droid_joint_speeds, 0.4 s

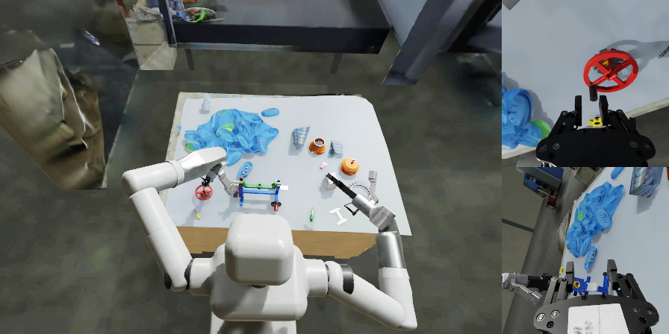R joints -29 54 28 -107 111 40 12, 438 -321 236, 78 60 -19, 18 -51 -84, 40. L joints -113 30 135 -92 -15 17 -62, 466 229 110, 14 22 -97, -82 57 1, 21. Camera -122 19 1243, 51 1 -86, 3 -100 1

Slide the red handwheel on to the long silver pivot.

[0.00, 0.00, 0.00, 0.00, 0.00, 0.00, 0.00, 0.43, 0.16, 0.05, -0.11, 0.04, 0.14, 0.02, -0.03, 0.71]
